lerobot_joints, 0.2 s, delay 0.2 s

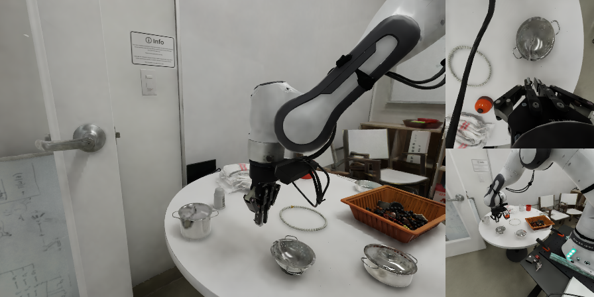R joints 13 52 0 -87 0 140 21, 683 167 80, 0 1 -100, 12 99 1, 12. Camera 430 639 403, 61 -75 -25, -78 -63 1
{"j1.pos": 13.3, "j2.pos": 52.5, "j3.pos": 0.3, "j4.pos": -87.2, "j5.pos": 0.0, "j6.pos": 140.2, "j7.pos": 20.8, "grip.pos": 15}

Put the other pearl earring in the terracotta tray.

{"j1.pos": 9.6, "j2.pos": 38.9, "j3.pos": 0.2, "j4.pos": -107.1, "j5.pos": 0.3, "j6.pos": 146.4, "j7.pos": 17.1, "grip.pos": 0}
